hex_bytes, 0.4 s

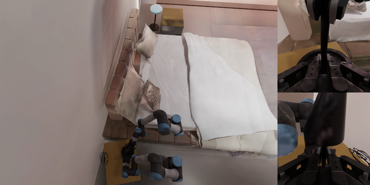R -96 2165 342, -42 43 -80, -90 -17 39, 12. L -106 2269 351, 6 42 91, 99 7 -10, 12. Camera 2716, 1 89 46, 100 -1 0

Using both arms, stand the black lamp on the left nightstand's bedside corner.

6BE76074C7E77FA80CFFF7A58DB94D7DA80081EFE8
